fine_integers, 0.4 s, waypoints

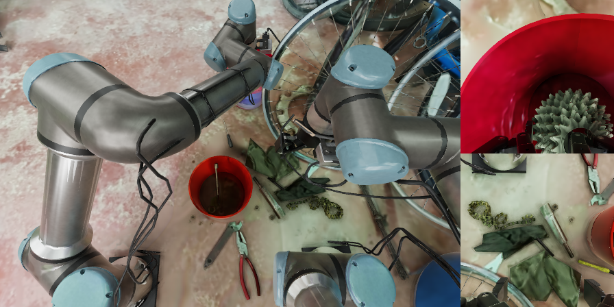R 310 -199 236, -1 0 -100, 0 100 0, 87. L 739 -107 113, 23 -16 -96, -97 8 -25, 38. Camera 81 9 766, 41 -4 -91, -4 -100 2
30968,-19919,23635,-27,-31359,-71,8747,73889,-10665,11323,-20406,22626,-4302,3751

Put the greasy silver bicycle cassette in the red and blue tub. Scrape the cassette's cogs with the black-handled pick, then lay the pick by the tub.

30981,-19858,23632,109,-31429,-66,8760,73867,-11164,7823,-20350,22656,-4392,4
